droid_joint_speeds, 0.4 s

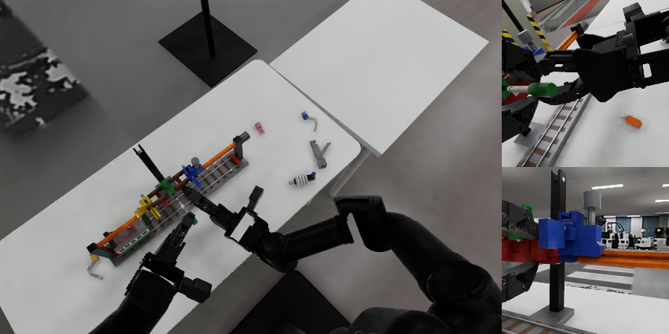R joints 151 -153 -104 -88 -143 -48 25, 598 -56 146, 98 21 -3, -2 -1 -100, 27. L joints -111 21 -153 -109 -4 18 16, 517 -6 183, 45 -66 -60, 9 71 -70, 17. Camera 242 6 1053, 28 -27 -92, -69 -72 0

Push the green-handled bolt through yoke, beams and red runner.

[0.01, 0.00, 0.00, -0.01, 0.00, -0.01, 0.01, 1.00, 0.00, 0.00, 0.00, 0.00, 0.00, 0.00, 0.00, 1.00]
